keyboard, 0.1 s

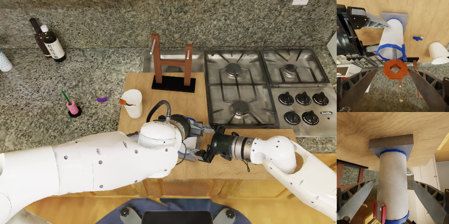R 67 756 405, -80 43 42, -46 1 -89, 84. L 33 645 410, 23 70 68, -96 6 25, 72. Camera 877, -2 82 57, 100 3 0

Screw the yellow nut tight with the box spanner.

R> a2 f1 w1 L> d1 r1 x39
